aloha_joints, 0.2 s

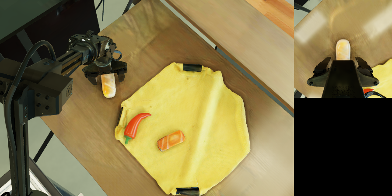R joints 29 33 14 2 41 -27, 308 166 22, 2 1 -100, 82 -58 1, 55. Camera 122 -173 824, 25 27 -93, 73 -68 0
[0.503, 0.575, 0.247, 0.035, 0.715, -0.468, 0.99]

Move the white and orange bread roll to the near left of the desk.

[0.503, 0.587, 0.248, 0.036, 0.712, -0.469, 0.28]
